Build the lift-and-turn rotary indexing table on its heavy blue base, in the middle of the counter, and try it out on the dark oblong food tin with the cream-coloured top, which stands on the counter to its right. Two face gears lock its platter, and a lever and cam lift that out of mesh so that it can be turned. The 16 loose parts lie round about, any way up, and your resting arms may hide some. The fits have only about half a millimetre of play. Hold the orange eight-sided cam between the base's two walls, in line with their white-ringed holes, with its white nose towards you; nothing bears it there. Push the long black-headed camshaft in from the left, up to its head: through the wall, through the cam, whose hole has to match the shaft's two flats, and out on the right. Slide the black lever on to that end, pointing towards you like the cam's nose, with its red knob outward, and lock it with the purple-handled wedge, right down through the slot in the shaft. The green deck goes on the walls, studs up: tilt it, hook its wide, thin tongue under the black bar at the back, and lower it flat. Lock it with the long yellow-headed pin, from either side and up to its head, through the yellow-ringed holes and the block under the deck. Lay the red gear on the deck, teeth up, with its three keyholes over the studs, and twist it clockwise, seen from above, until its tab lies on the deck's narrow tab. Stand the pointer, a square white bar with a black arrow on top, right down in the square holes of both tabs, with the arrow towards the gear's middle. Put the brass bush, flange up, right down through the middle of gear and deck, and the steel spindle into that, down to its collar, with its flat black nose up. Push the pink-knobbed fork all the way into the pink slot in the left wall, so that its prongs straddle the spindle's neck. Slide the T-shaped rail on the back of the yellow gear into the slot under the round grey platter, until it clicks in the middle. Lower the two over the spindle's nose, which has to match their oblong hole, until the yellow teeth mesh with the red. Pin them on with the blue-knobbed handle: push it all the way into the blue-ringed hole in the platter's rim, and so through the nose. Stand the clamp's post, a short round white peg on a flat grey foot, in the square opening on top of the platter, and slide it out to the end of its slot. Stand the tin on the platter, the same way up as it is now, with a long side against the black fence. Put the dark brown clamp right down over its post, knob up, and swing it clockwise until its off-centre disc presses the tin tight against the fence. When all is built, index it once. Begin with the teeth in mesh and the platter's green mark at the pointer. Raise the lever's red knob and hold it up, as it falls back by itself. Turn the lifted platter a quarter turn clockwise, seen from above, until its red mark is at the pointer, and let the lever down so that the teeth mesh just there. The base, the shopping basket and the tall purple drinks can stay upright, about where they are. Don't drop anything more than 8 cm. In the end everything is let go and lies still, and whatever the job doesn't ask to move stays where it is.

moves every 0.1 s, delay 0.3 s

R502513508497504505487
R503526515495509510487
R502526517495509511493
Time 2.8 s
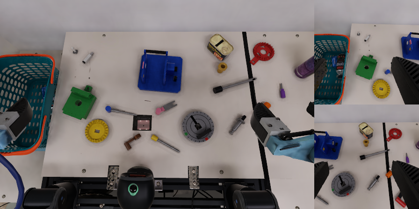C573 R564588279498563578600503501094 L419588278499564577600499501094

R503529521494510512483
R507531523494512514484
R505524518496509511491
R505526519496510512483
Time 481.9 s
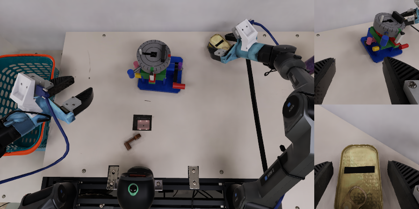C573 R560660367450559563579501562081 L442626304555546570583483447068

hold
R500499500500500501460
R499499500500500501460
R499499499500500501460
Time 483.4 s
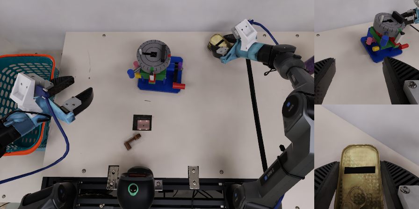C573 R560660367450559563578500563056 L442626304555546570583483447068

R480424496502506501490
R477424495501508501490
R473425493502510500490
R471425492503512500490
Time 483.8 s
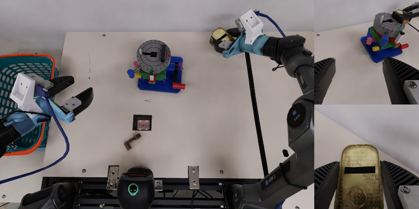C573 R558646365452561564580501560056 L442626304555546570583483447068

R469431491503514501490
R470437492504515501490
R472447494505516501490
R473455494506516501490
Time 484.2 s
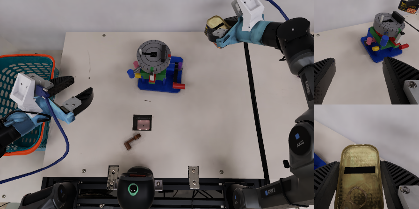C573 R547627361457562565584502554056 L442626304555546570583483447068

R475462496507516501490
R476467496507515502490
R477474496507514502490
R476477496507513502490
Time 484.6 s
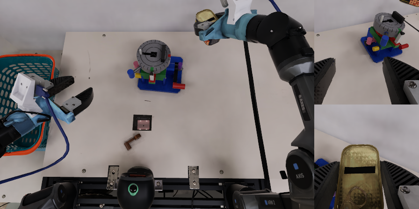C573 R536616356467564569591501542056 L442626304555546570583483447068

R476479497508513502490
R475479497509512502490
R472480496509512503490
R470482495508512503490
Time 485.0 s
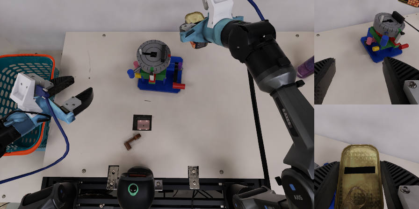C573 R528615351478565572596500529056 L442626304555546570583483447068

R466485493507513503490
R463490492506514502490
R472489497506511502490
R474486497507510502490
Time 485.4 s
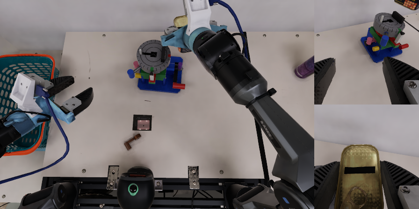C573 R519614347489563577599499516056 L442626304555546570583483447068

R477484498507510502490
R479484498507510503490
R479484498506509503490
R483484500506507502490
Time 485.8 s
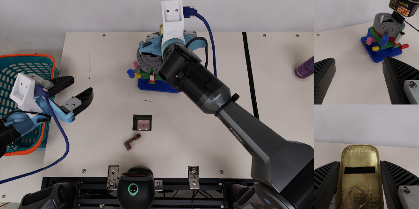C573 R510617344497563578600498505056 L442626304555546570583483447068

R487485501506506502490
R491487502506504502490
R492488502506504502490
R493488502506504502490
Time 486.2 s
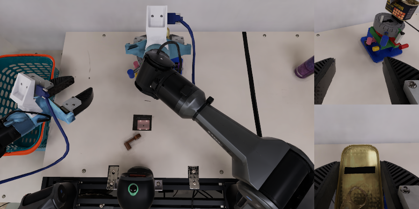C573 R502617340505561579600498495056 L442626304555546570583483447068

R492488502505504502490
R491489502505503502490
R493490503505502502490
R495489503504501501490
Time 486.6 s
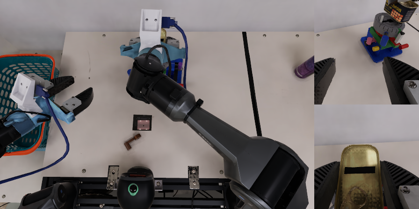C573 R500617339509560580600498491056 L442626304555546570583483447068

R497489504504501501490
R498489504504501501490
R499488504504501502490
R499488505504501502490
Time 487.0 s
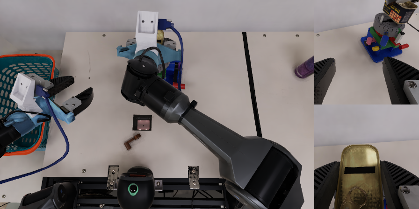C573 R499618339510559580599498490056 L442626304555546570583483447068

R499489504504501501490
R499491503503500501490
R500494502
R500497501
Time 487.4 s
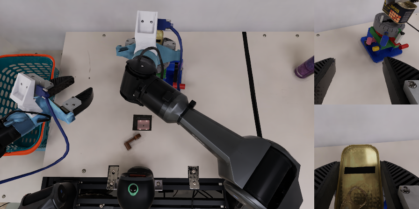C573 R498617339510559580599499489056 L442626304555546570583483447068

R500498501
R500498500
R500498500
hold
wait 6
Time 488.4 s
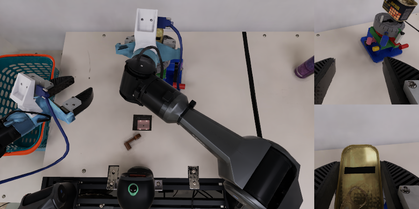C573 R498615339510557582599499488056 L442626304555546570583483447068

hold
R499504500
R499507500498500500490
R500510501
R500512501497500501490
R499513500497500501490
R500516500496501501490
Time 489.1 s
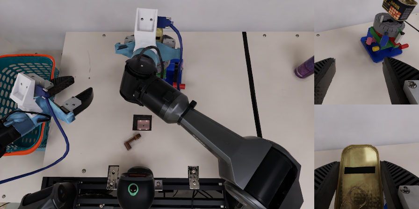C573 R498615340509557582599500489056 L442626304555546570583483447068

R500517501496501500490
R500515501496501500490
R502511501499500500490
R505505501501500500490
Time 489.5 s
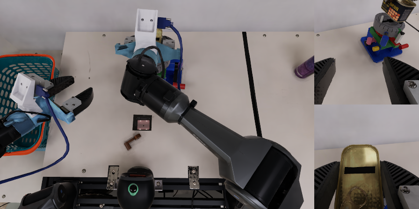C573 R498616340508558581599501489056 L442626304555546570583483447068

R504504501
R505503501
R505505501
R504506501
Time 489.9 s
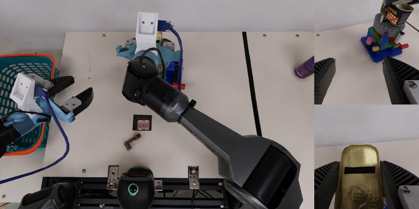C573 R498619340508559580599501490056 L442626304555546570583483447068

R504508501
R504509501
R504508501
R503508501
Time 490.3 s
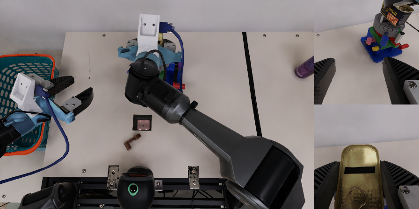C573 R498620340507558581599502490056 L442626304555546570583483447068

R503509501499501498490
R503511501
R503513501498501498490
R503515501498501497490
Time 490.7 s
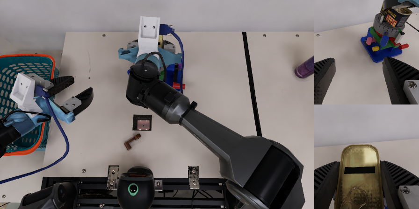C573 R498622340507558581599502490056 L442626304555546570583483447068

R503517501498501497490
R503519501498501498490
R503522501498501498490
R503525500497501498490
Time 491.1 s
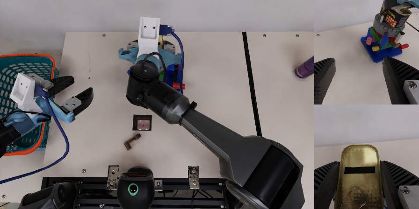C573 R498622340507558581599502490056 L442626304555546570583483447068

R502521499497502498490
R500500500500500500490
hold
R500503500
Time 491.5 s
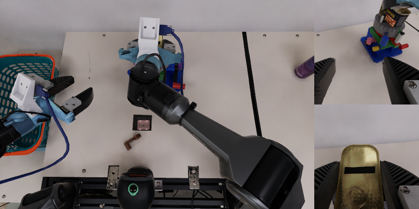C573 R498622341507556583600502491056 L442626304555546570583483447068

R500503500
R500503500499500500514
R500503500499500500512
R500503500499500500511
R501505499
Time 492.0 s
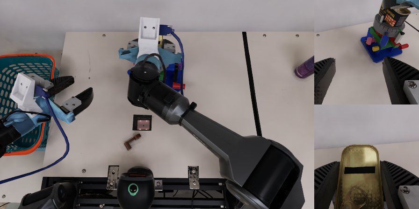C573 R498622341506555583600502491056 L442626304555546570583483447068

R502506499
R502506499
R502506499
R502506499
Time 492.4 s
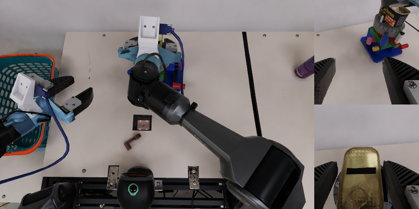C573 R498621341506555583600503491068 L442626304555546570583483447068

R501505499
R501505499
R501504499
R501503500
R501502500
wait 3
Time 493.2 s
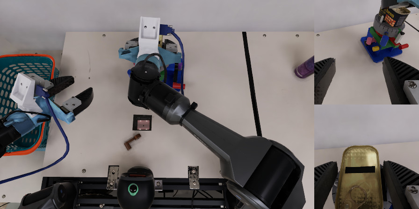C573 R498621341506556583600503491068 L442626304555546570583483447068

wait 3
R500493487
R499485474498500500500
R496474466496497502500
R493464462495495504500
R492466461491491505494
R491471460488488505494
R489479458485485505494
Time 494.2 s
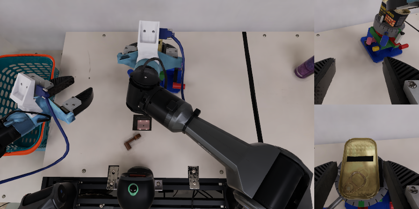C573 R498620335506558581600502492068 L442626304555546570583483447068

R488485456483483505500
R487490455483483504500
R488492454483483504500
R489493454484483504495
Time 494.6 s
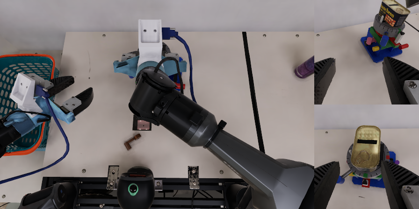C573 R495612322492570571600506504061 L442626304555546570583483447068

R490493454484482504495
R489492454486482505500
R488492453488482507500
R491492465492486506500
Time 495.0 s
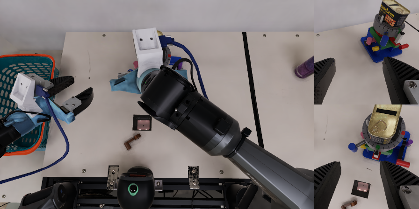C573 R491612308478582553597512521057 L442626304555546570583483447068

R492499465493487505500
R492505463491487504500
R493506467492489503500
R492514471492490501500
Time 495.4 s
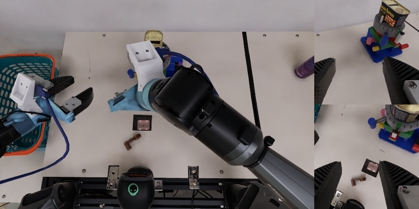C573 R488611296466586538591520535055 L442626304555546570583483447068

R494524475491491498500
R495530477491491496500
R494534480491492495500
R493539483491493494500
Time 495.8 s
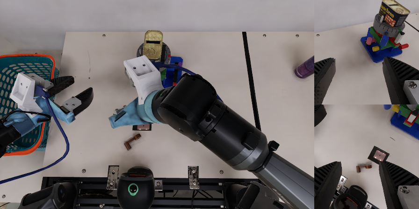C573 R486616286462589524586525544055 L442626304555546570583483447068

R493542486491494493500
R493530491494496496500
R493530493496497498500
R493533493497497499500
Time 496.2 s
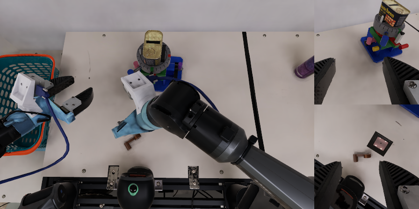C573 R486628281468594511585523548055 L442626304555546570583483447068

R492537493497497499500
R492531494497497500500
R493526495498498501500
R493522496
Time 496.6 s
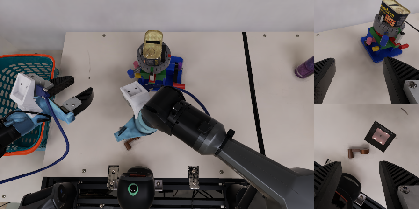C573 R486640278473596504584522549055 L442626304555546570583483447068

R494520497
R494517498500499502500
R494513498
R494510498
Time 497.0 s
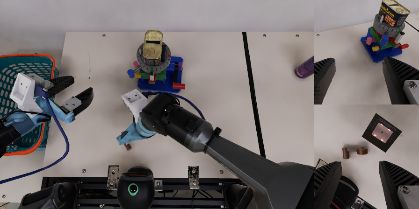C573 R485650277475597501584522550055 L442626304555546570583483447068

R494509498
R494508498500499501500
R494508498
R494508497
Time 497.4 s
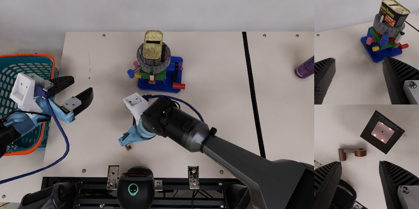C573 R485655276474597500583522551055 L442626304555546570583483447068

R495506498
R495503498
R494501499
R494500499
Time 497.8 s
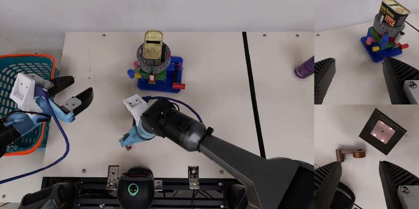C573 R485658276475597500583522551055 L442626304555546570583483447068

R495499499
R495499499
R496499499
R497500499
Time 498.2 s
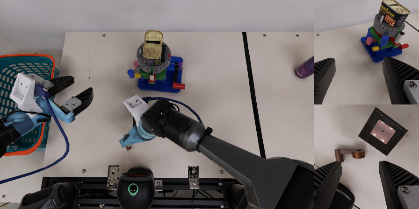C573 R485658276475597500583522551055 L442626304555546570583483447068

hold
hold
hold
hold
